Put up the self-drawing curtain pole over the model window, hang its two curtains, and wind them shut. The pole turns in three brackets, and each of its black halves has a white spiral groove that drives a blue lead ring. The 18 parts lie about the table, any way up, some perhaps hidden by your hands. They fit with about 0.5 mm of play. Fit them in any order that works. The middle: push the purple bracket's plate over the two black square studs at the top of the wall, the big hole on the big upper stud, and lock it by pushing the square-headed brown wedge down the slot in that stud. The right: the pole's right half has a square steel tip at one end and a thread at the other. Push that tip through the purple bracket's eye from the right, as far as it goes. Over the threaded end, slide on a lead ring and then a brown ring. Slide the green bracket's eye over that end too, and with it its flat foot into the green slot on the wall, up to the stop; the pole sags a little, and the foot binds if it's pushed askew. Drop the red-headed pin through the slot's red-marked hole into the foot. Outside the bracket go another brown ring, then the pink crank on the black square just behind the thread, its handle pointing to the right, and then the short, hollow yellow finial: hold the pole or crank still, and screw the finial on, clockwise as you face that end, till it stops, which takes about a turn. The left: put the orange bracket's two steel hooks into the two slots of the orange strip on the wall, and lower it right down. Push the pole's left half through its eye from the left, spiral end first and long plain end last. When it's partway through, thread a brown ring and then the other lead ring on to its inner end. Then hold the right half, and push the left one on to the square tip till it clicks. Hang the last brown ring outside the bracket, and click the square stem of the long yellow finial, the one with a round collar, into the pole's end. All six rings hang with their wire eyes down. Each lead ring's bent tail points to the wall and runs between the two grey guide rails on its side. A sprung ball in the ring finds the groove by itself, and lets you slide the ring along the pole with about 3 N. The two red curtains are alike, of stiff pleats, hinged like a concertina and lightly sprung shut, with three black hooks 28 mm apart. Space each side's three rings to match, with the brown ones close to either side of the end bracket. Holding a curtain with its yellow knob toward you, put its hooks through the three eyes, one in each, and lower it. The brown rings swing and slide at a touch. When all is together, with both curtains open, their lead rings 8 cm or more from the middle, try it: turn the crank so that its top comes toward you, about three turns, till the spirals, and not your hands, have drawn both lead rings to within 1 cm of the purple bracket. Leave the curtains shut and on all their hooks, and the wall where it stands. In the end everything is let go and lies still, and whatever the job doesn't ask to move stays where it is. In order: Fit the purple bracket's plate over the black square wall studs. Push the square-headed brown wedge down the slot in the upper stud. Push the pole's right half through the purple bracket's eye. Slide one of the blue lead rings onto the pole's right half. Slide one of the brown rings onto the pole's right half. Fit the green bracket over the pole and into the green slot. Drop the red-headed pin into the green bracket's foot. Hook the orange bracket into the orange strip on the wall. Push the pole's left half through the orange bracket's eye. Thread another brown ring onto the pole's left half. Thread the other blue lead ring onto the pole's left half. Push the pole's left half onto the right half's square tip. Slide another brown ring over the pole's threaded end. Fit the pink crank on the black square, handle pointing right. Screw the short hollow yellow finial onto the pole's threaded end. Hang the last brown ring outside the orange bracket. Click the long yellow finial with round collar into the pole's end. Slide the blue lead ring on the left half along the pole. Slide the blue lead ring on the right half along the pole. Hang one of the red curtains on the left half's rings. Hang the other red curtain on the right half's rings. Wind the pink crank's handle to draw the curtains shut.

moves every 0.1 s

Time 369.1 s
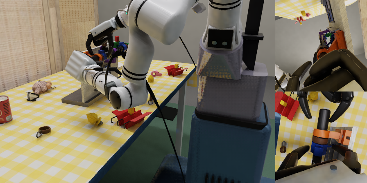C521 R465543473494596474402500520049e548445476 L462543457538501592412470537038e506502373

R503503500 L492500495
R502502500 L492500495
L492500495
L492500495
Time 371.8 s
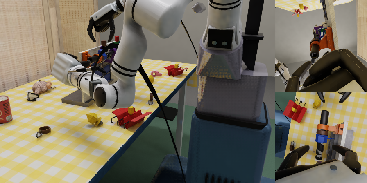C521 R467528477498592461403507522049e552430488 L451541449537491592408483535038e504498373

R506473510481502496500 L475489516502501483500
R509471513482501498500 L479489517502501484500
R511470514483500499500 L481489516501500485500
R509477510488500500500 L486492512500500489500
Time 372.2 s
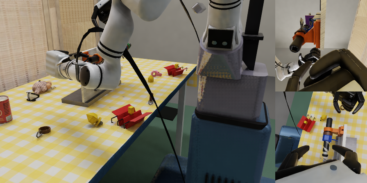C521 R470516483499580440403515521049e556422510 L443537456535480592407504536038e498490376

R510478511490499502500 L489492511501500491500
R515475512489498502500 L489492512501500489500
R515470517489499503500 L488491514501500488500
R510481508493499502500 L492494509500499493500
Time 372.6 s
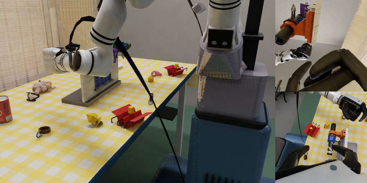C521 R475507488498570429403515518050e564419527 L439533460531473591408517536038e495484379

R511482508495499503500 L494494510500499494500
R516476510494498504500 L492492513501499490500
R517471516493499506500 L490488515501499489500
R512481509495499504500 L493492510500499493500
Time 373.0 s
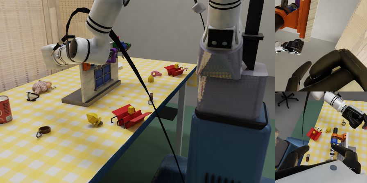C521 R481498493495564423402511515050e575418538 L436530465525468591411529535038e493478382

R513481507498499504500 L494493510499499493500
R518475509497499505500 L494492513500498489500
R519471513497500506500 L493489516500498489500
R513481508499499503500 L495492511500498493500
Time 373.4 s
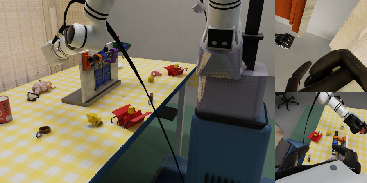C521 R488488497492560421401505514050e587418543 L434527470518465592415541533038e492472384

R513481506500500503500 L497492510499498493500
R517475509501501505500 L497491512499497490500
R519471511502501506500 L496488516500497489500
R513481506501500504500 L497492511500498493500
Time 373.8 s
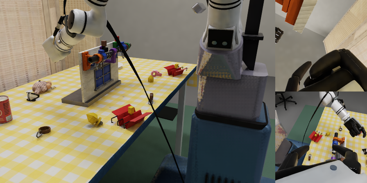C521 R494479500487560421401499516050e601416541 L432524474509463592420553529038e491465387

R514481505504500504500 L500492510499498493496
R519476506508501504500 L500491512499496490500
R520470508508503505500 L500487516499496489500
R512481503504503502500 L500492510499497493500
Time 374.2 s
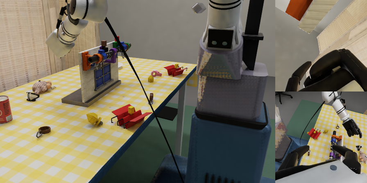C521 R500470503482565427402492517050e613415533 L432521479500464593426563524038e492459390

R508491495511503500500 L503491511498496492500
R507495490517504499500 L505489515498493485500e504477507
R497510484520504496500 L510485519498493483500e506471513
R488523481519504493500 L512487517498493483500
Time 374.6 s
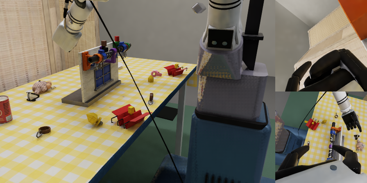C521 R501470499480580444403491522050e614410509 L434517484483468593439578516038e493450393

R483528483516502493500 L513492512498494486500
R481529486513501494500 L513495509498495488500
R479529488511501494500 L512497507497495489500
R487518493507500496500 L508497505498497494500
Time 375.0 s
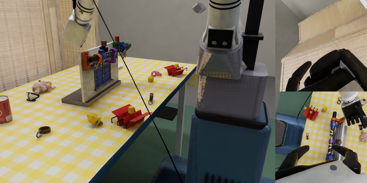C521 R493481494486590459403495522050e600410489 L439515488471474592452587509038e496441399

R487519494505500497500 L510498504498497494500
R482525493506500497500 L513500503498495491500
R480529491508499496500 L516498506498496490500
R486519495505499497500 L510499504498498493500
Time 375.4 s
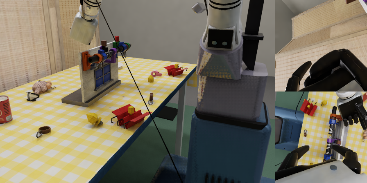C521 R487490491491594467402498521050e590414481 L443515489463481591463593504038e499436403

R486519496505499498500 L511500503498497493500
R481525495506499498500 L514501503498494491500
R480530493506498497500 L518501504497495490500
R487520496504499498500 L512500503498498494500
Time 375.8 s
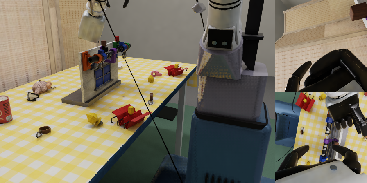C521 R480500489495596474402500520050e580418476 L448516490454488588474597499038e501432405

R495508498 L516502501498495491500
R498501499 L524504501496491486500
L531507501494491484500
L530508500495491485500
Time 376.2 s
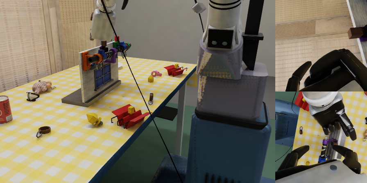C521 R479501489495597475402500519050e579419475 L457518490442503581494599492038e504429409

L529512497494491486500
L528514495494491486500
L527519492493491485500
L525522490493490485500
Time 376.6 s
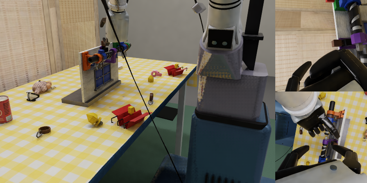C521 R479501489495597475402500520050e579420475 L468525487433523571517597484038e506428414

L522525489493490487500
L518524490494492490500
L514519491495494492500
L510515493496495493500
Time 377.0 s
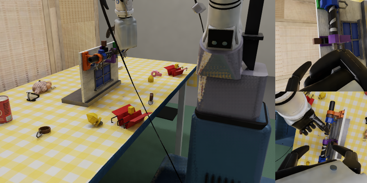C521 R479501489495597475402500520050e579420475 L474533482430538560532592480038e505430418

L507513494497496495500
L506512495497496496500
L506510495497497496500
L505507497498498497500
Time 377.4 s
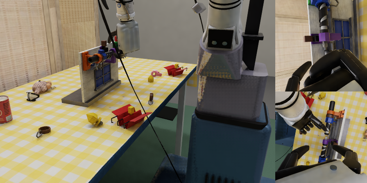C521 R479501489495597475402500520050e579420475 L476537480429544555538590478038e504431420

L504507497499498497500
L504507497499498497500
L504507497498498497500
L504506497498498498500
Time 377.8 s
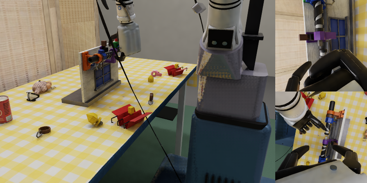C521 R479501489495597475402500520050e579420475 L477540479429547552542588477038e503433420

L503503498
L503501500e497502497
L502500501e497502496
L502501500
